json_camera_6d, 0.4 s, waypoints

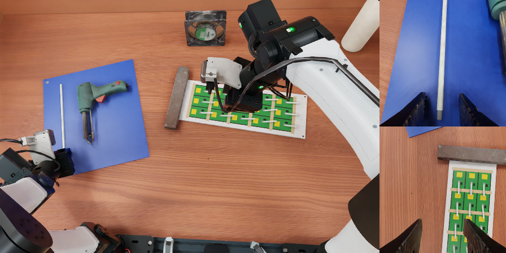R 84 -61 626, -39 29 87, 12 -93 36, 45. L -361 77 786, -8 -34 94, 97 -24 -1, 34. Camera 748, -8 -37 -93
{"right": {"position": [0.084, -0.061, 0.626], "rotation": [-0.914, -0.243, -0.326, 0.116, -0.925, 0.362], "gripper": 0.045}, "left": {"position": [-0.361, 0.077, 0.786], "rotation": [-0.230, -0.907, -0.352, 0.970, -0.243, -0.007], "gripper": 0.034}}

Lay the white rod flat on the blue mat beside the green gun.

{"right": {"position": [0.084, -0.060, 0.626], "rotation": [-0.914, -0.244, -0.325, 0.117, -0.925, 0.363], "gripper": 0.045}, "left": {"position": [-0.377, 0.057, 0.709], "rotation": [-0.204, -0.904, -0.376, 0.975, -0.223, 0.010], "gripper": 0.035}}
